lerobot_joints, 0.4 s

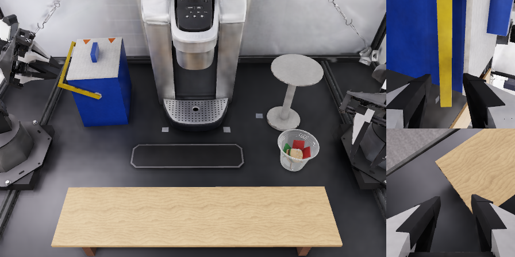R joints 20 -53 59 32 50 -47, -149 -291 215, -58 39 -71, 57 82 -1, 29. L joints 114 -23 65 -56 85 45, 156 353 170, 7 -88 -47, 4 -47 88, 30. Camera -497 0 668, 68 1 -74, 0 -100 -1
{"right_j1.pos": 20.3, "right_j2.pos": -52.7, "right_j3.pos": 58.5, "right_j4.pos": 31.7, "right_j5.pos": 49.6, "right_j6.pos": -47.2, "right_grip.pos": 48, "left_j1.pos": 114.3, "left_j2.pos": -23.3, "left_j3.pos": 64.6, "left_j4.pos": -55.8, "left_j5.pos": 85.2, "left_j6.pos": 45.0, "left_grip.pos": 49}

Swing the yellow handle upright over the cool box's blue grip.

{"right_j1.pos": 20.3, "right_j2.pos": -52.7, "right_j3.pos": 58.5, "right_j4.pos": 31.7, "right_j5.pos": 49.6, "right_j6.pos": -47.2, "right_grip.pos": 49, "left_j1.pos": 112.9, "left_j2.pos": -23.1, "left_j3.pos": 65.7, "left_j4.pos": -57.1, "left_j5.pos": 84.0, "left_j6.pos": 45.3, "left_grip.pos": 50}
